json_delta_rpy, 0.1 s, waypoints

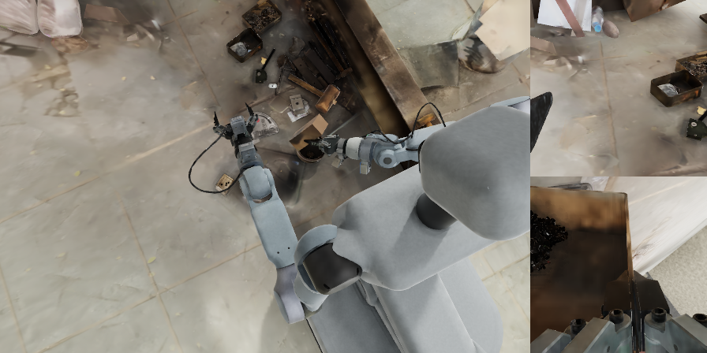R 367 10 197, 63 66 -41, -41 73 55, 2. L 539 222 364, 96 -12 -26, -13 -99 -3, 101. Camera 63 314 1439, 20 -8 -98, -44 -90 -1

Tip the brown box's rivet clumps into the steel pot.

{"right": {"position": {"x": -16.5, "y": -7.9, "z": -11.5}, "rotation": {"roll": 1.3, "pitch": -4.2, "yaw": 0.6}, "grip": 0.00}}
